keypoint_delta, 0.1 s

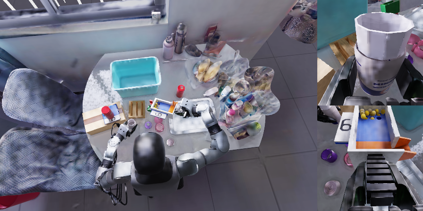R 103 903 330, -75 63 21, 38 15 91, 22. L -161 988 285, 57 24 78, 79 9 -60, 46. Camera 1068, -1 93 37, 100 1 0

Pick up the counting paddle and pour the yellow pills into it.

R500499500509503520493497479 L502514487466492528538502472
